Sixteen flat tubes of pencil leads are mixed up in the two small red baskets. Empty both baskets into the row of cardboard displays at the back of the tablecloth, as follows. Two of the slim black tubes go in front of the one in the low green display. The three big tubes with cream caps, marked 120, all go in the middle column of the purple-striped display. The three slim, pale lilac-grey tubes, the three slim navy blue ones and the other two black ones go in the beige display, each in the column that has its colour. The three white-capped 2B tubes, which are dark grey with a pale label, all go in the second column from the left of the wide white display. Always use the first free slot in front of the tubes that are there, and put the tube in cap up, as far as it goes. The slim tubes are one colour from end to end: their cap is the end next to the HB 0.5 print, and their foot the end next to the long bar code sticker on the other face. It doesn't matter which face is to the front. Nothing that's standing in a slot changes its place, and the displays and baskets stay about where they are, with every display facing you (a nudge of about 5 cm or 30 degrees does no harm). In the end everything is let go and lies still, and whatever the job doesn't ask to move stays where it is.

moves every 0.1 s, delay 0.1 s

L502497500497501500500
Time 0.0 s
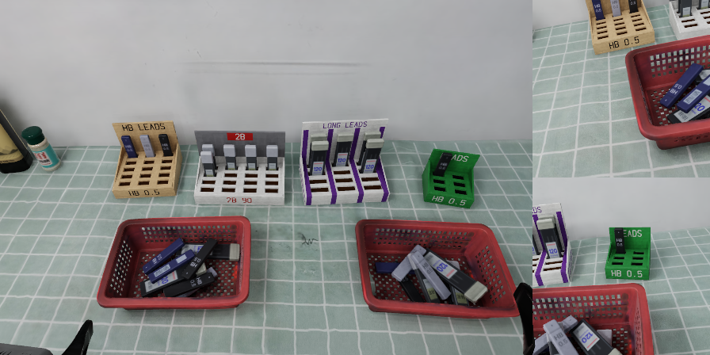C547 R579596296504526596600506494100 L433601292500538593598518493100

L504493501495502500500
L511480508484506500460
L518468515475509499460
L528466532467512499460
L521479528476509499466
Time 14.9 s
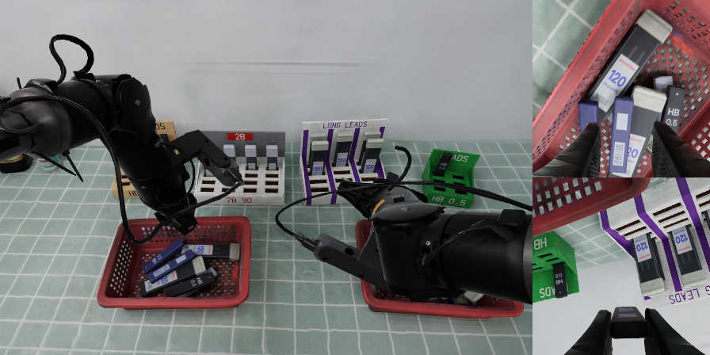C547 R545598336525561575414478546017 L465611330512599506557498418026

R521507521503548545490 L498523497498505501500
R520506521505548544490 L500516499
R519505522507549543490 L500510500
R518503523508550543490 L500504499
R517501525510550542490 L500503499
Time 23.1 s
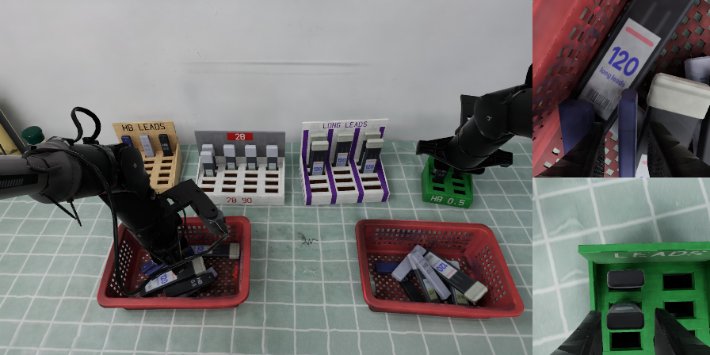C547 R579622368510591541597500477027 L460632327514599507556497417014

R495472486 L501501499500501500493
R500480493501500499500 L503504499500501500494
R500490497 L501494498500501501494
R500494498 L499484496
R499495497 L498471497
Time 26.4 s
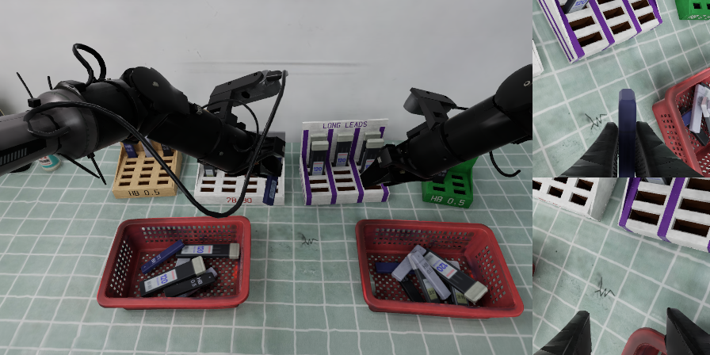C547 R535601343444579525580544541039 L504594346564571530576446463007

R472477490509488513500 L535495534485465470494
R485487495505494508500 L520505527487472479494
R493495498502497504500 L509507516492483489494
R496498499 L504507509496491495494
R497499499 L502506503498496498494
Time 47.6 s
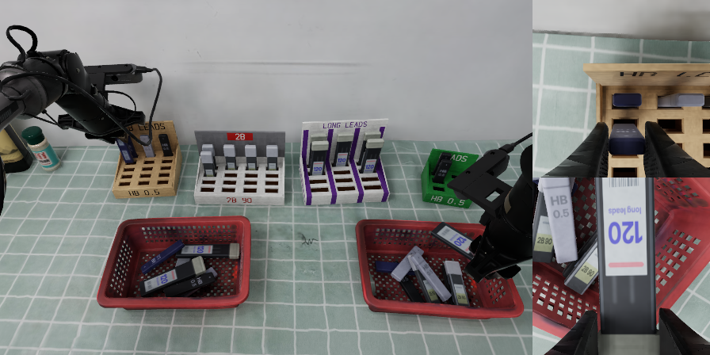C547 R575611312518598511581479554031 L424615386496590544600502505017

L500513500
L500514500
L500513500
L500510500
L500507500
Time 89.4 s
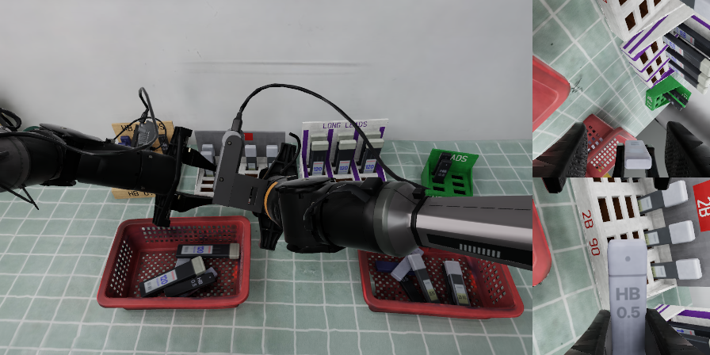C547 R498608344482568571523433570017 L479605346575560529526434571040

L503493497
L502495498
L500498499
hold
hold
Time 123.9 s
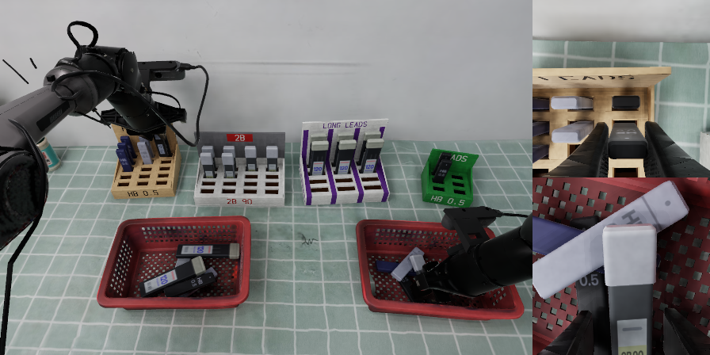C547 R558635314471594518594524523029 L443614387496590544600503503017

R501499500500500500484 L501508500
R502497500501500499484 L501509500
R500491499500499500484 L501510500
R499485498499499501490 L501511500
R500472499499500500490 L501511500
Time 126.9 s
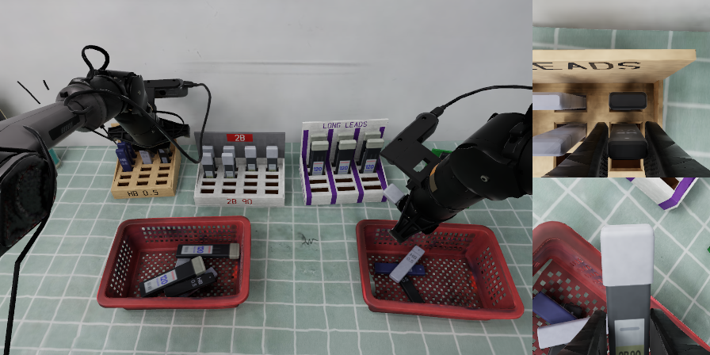C547 R550609334506590543572466561022 L443623387496590544600502504017

R423490532525470491490 L501501499499499499511
R422496518520471495490 L503494494498500499507
R425501508516473498490 L505487489
R444503501509480500490 L508476483498500498500
R461504498505486501490 L509466480498499496500
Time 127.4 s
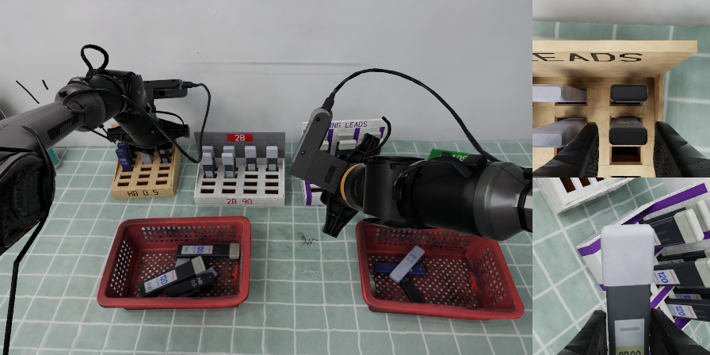C547 R523606345494572569541438567022 L443622386496590542600502505027

R478504498502492501490 L516470479497498492500
R487504498500496501490 L521477478496497490500
R491504498 L539485469491492479500
R493504498 L556489460486488470500
R493505498 L568488453482485463517
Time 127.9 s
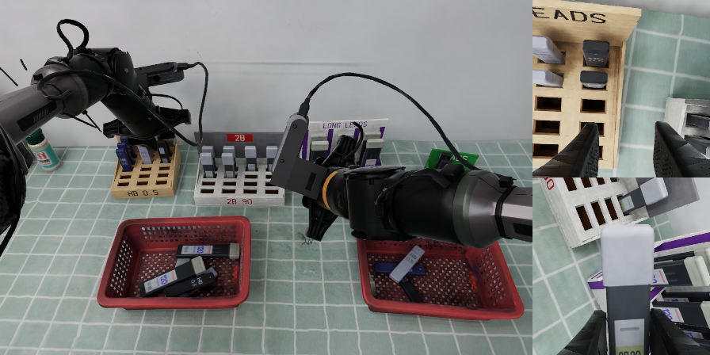C547 R517606345488569571536436568022 L451612378508592538598486512027

R493505497 L574485451480485460518
R494504498 L575482450478485459509
R496502498 L574480451477484458500
R498501499 L571478453475482458500
L568477456474481457500
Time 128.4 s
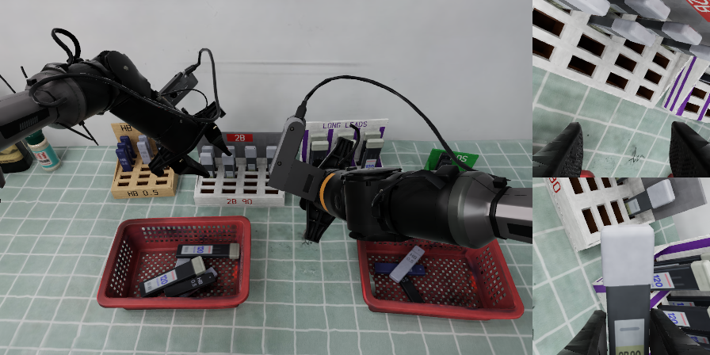C547 R516607345487570571535437569022 L479607360550584521571446545044

L552481467478484466500
L536485478484487474500
L520489489491493486500
L510492495497497493500
L506493497500499497500
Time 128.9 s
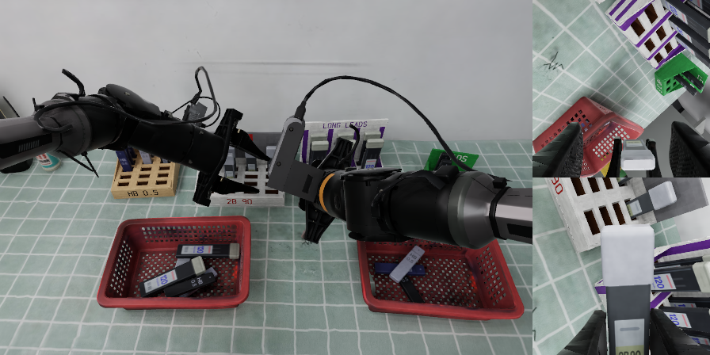C547 R516607345487570570535437569022 L495602350575565516536440571044

L504495497
L504495497
L504495497
L504496497
L503497497
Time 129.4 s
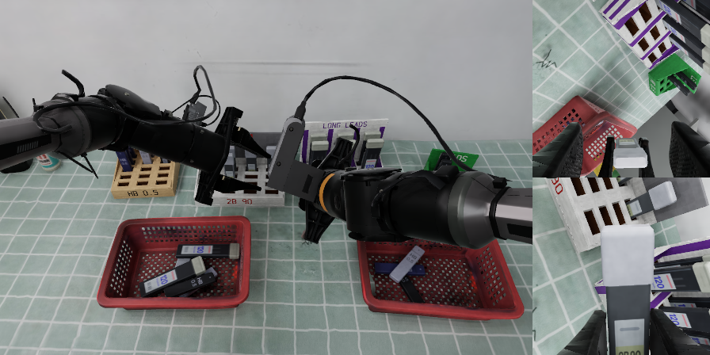C547 R516607345487570570535437569022 L496601350575564518534439572044

L501498498
hold
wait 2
L502499498500502501500
L504497497500503503500
L514501495498502502500
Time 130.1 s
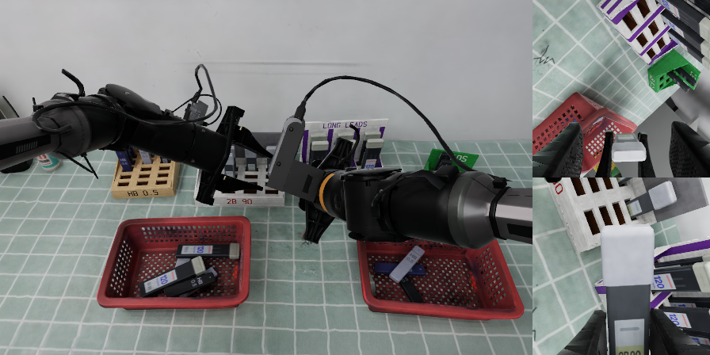C547 R516607345487570570535437569022 L497601349575563517535439571044

L522506494496500500500
L525509494497499500500
L524510497
L517510501
L511509502499497500500
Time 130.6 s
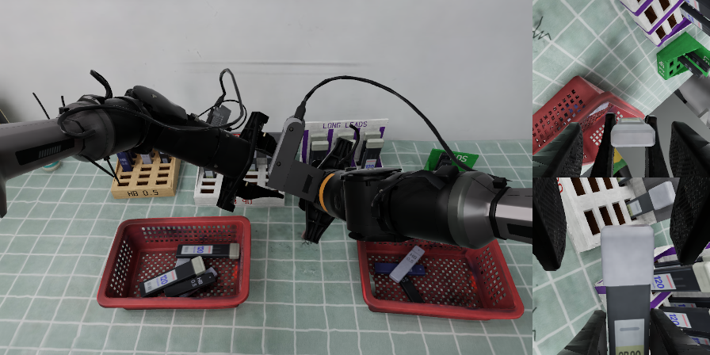C547 R516607345487570570535437569022 L505601346576564513538440571044

L505504503
L501500504500497500500
L500501503500498500462
L500501503500498500462
L500501503500498500477
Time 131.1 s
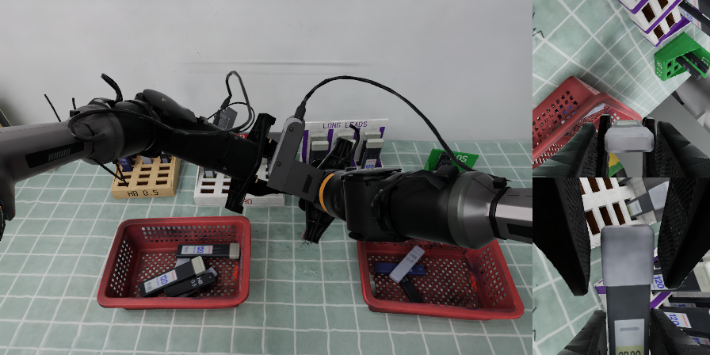C547 R516607345487570570535437569022 L508601346576564514537440571030

L499502503500498501486
L499502503500499501486
L500502503500499500486
L500501502
L500501502
R501500498500500500519
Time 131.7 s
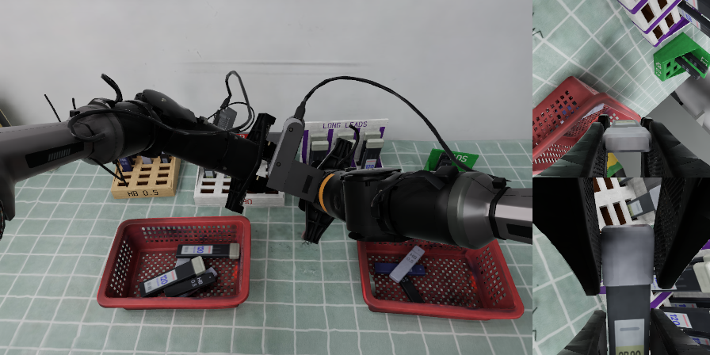C547 R516607345487570570535437569022 L508601346576564515536440571022

R502499495499500500519
R509493489499502499513
R516487483499505498500
R526487486495516505500
R535492492492526511500 L500500501500501501490
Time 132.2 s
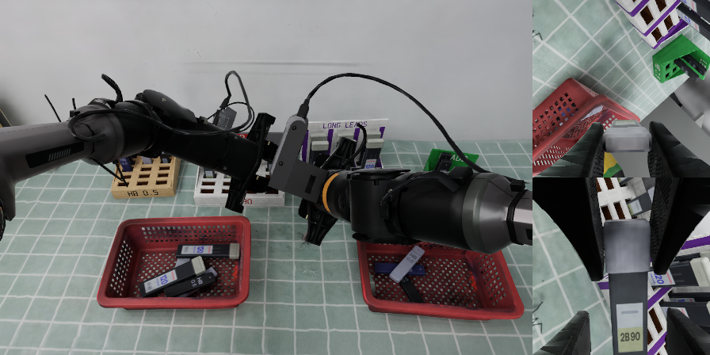C547 R517604342487570570537438569039 L507602346576564515536440571022

R549503496487540517500 L494498508506507506490
R560509498484550521500 L489496515511514512490
R562512494483557523491 L474500522519523525490
R559512489483559524491 L460506525523528536490
R551512482482559524500 L447510527526527546490
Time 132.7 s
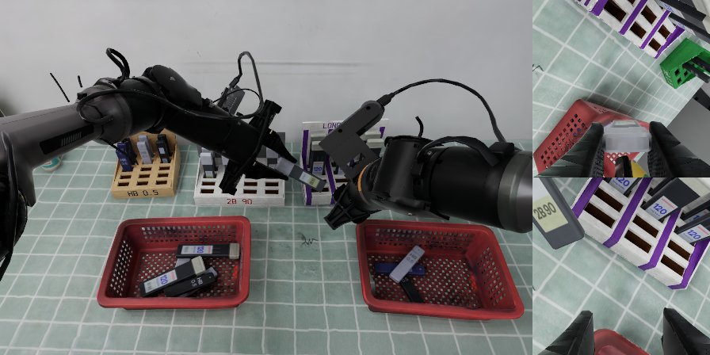C547 R532606340505581559578460548035 L506600351570570514551437559022

R545512478482559524500 L440511528527525552490
R536511473481558523500 L445504526528523552490
R530510469480558523500 L454496523529522551490
R521507468480555522500 L469496515525519541490
R514505468479552520500 L479495512522517531490
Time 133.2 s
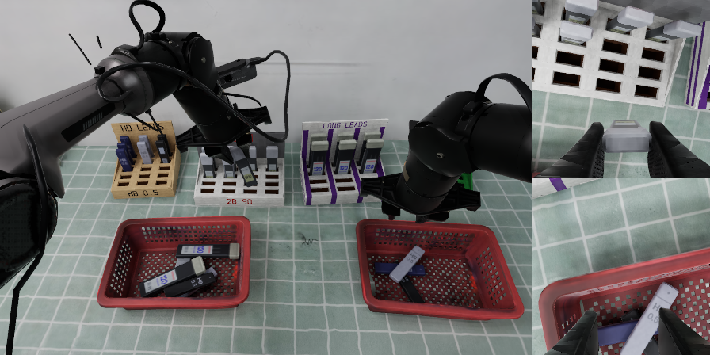C547 R548610331511596524595497469031 L485604362515594530598481511022

R507507475483540516500 L484504510515511518490
R504511481486530511500 L484513509509506509490
R502518489491517506500 L487514507505503504490
R502523493494509502500 L489511506503502502490
R503521494496505500500 L491504506503501502490
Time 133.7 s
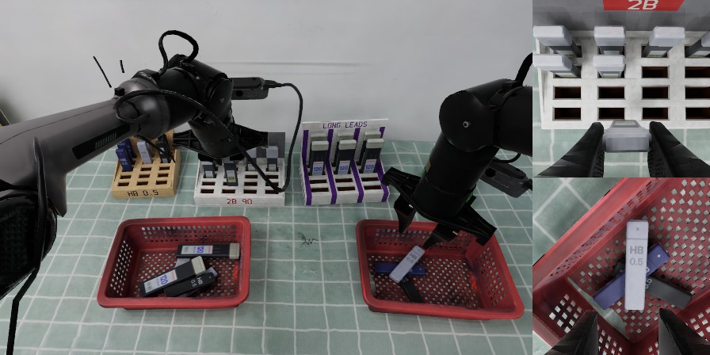C547 R549612325499600504571503430031 L480609364502591542600500496022

R503517496498503500500 L492500505502500502490
R503510497 L493499503
R503507497 L493500503
R503505496 L493500503
R504505496 L493500503
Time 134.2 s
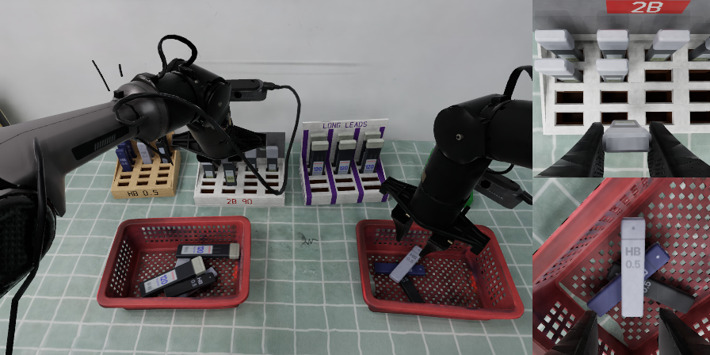C547 R549616325499600503570503428031 L480609365502590543600500496021

R504505496 L494500502
R504505496 L497500501
R503504497
R501503498
hold
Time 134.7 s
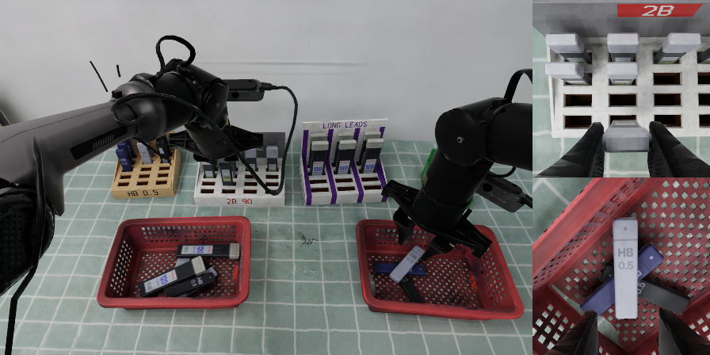C547 R550617324499600502569502427031 L478609365500590544600502496021

hold
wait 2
R499503500499498502500 L501500501499500499490
R499507500498497503500 L502500501497499498490
R499516500498497503500 L502501507497499498490
R499524500499497502500 L501503513497499498490
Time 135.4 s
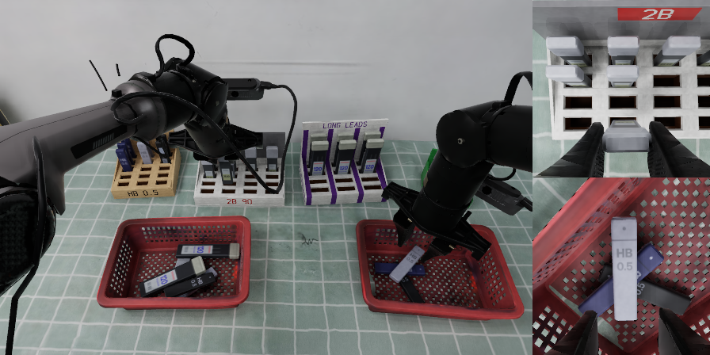C547 R550619324497600500569502427031 L478609366501590544600501496021

R497528500 L501507512
R496527500 L502510508499500499490
R496521501 L500510504500499500490
R496515501 L499509503
R497511501 L499507502501500501490
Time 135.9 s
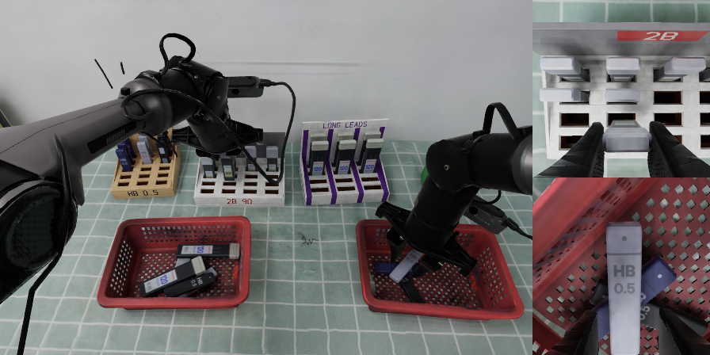C547 R550629324496600499569502428031 L478612370501590543600500496022

R497509500 L499506501500501502490
R498506500 L499504500
R498504500 L500503500
R499501500500500500500 L501502500
R499500500500502500500 L500502500
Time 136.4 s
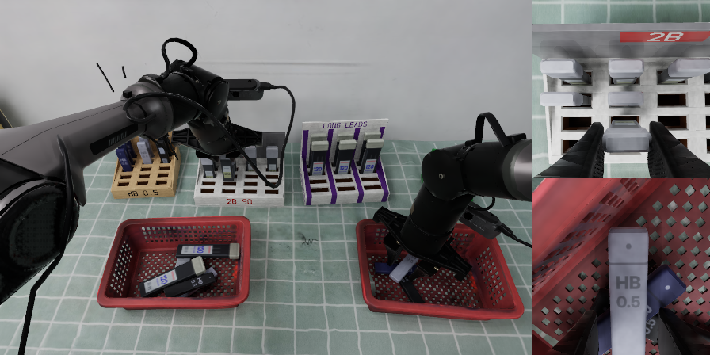C547 R550632324496600499569502428031 L478613370501590543600501496022

R499500500500501500469 L501502500
R499500499500501500469
R499500500500500500483
R499500500500500500484
R499500499500499500484
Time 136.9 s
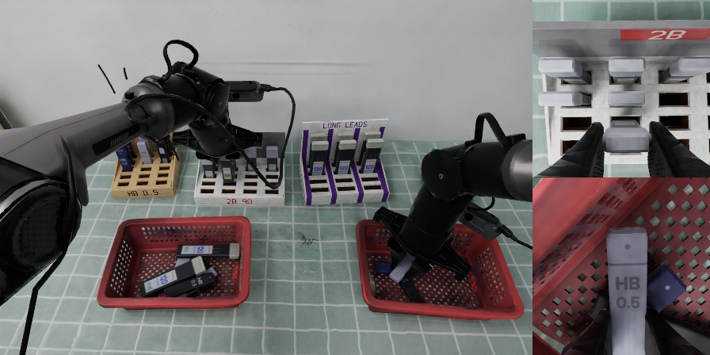C547 R550632324496600500568502427017 L478614370500590543600502496022

R499498497499498500490 L500501499
R499495494498496500490 L499503499
R499487496499496500490 L499506500
R499480499500497500490 L500509500
R500469501501500500490 L500511500
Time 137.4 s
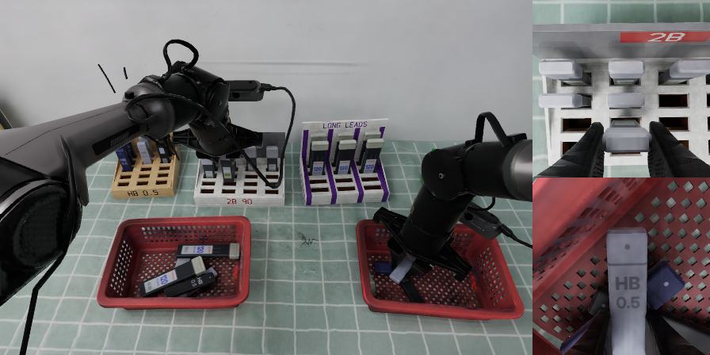C547 R549632323496600499569502428017 L478614371500590543600502496022

R501461504501502500490 L501513500
R501461504 L501511500
R502464502 L500510500
R502475501 L500507499
R502484501 L500505500
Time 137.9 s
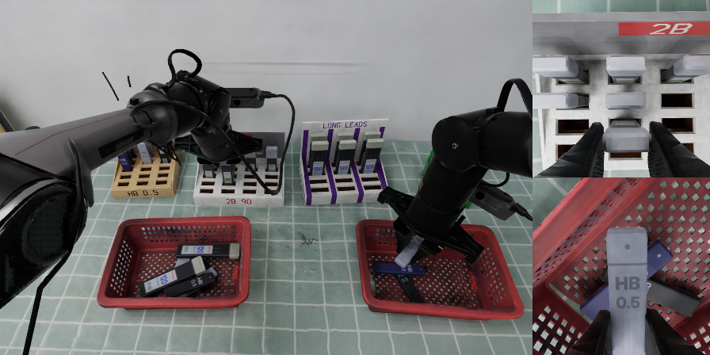C547 R549620324496600499569502428017 L478617371500590543600502495022

R502491501 L500503500
R502492501 L500503500
R502492502 L500503500
R502492502 L500503500
R502494502
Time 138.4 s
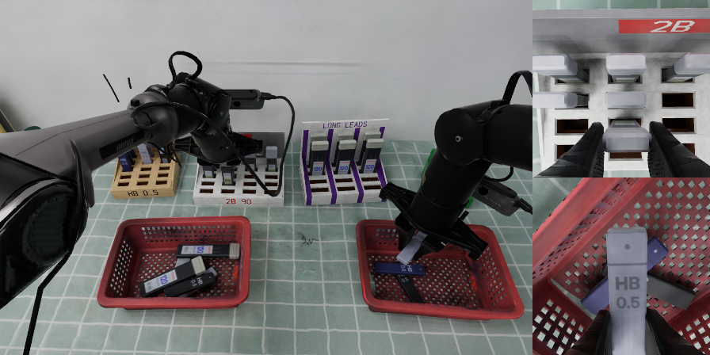C547 R549618324496600499569502427017 L478618371500590543600502495022

R501496501
hold
hold
hold
hold
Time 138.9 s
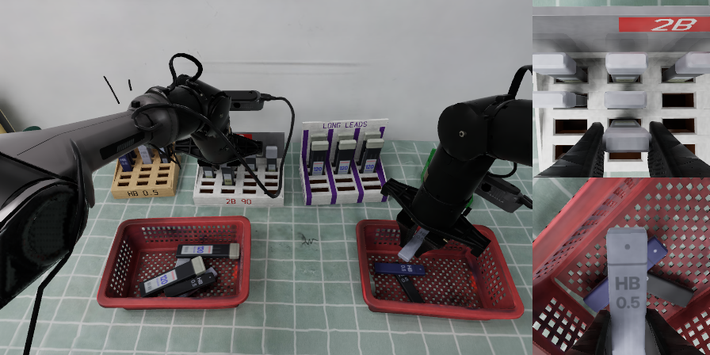C547 R549617324496600499568502427017 L478618371500590543600502496022

R500500500501497498490 L500501500
R499499500502494496490 L501503500
R498496505506481486490 L501507500
R497493509510470477490 L502510499
R491488518516460469490 L501508499
R487484525519456465490 L502505499
R473480531523454464490 L502501500500501500514
